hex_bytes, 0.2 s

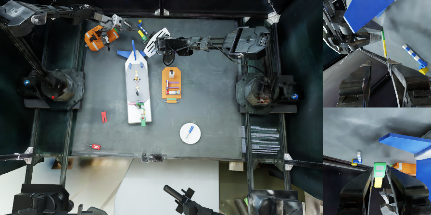R -73 906 506, -48 74 47, -67 4 -74, 19. L -130 859 542, 87 49 -9, -41 80 43, 23. Camera 963, 0 98 18, 100 0 0

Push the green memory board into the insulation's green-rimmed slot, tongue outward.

800800800800800800D027FE801836800800800A35
